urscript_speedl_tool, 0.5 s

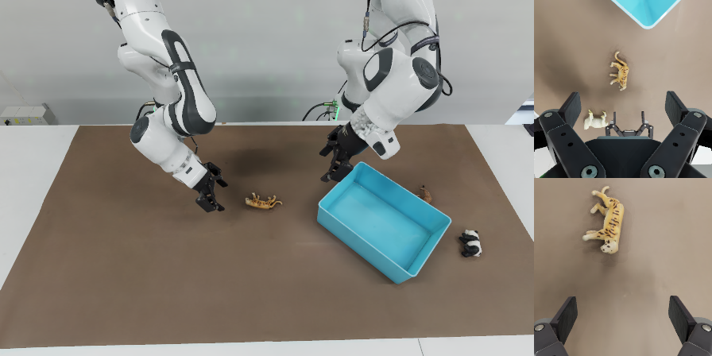R -117 814 513, 53 85 -2, -4 0 -100, 88. L 168 650 512, -42 91 3, -7 0 -100, 87. Camera 883, 2 81 59, 100 -2 0

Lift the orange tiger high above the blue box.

speedl(in_tool([0.063, -0.045, 0.089, -0.10, 0.01, 0.16]), a=5) # right
rq_move(0) # right
speedl(in_tool([0.001, 0.000, 0.002, 0.00, 0.00, 0.00]), a=5) # left
rq_move(0) # left
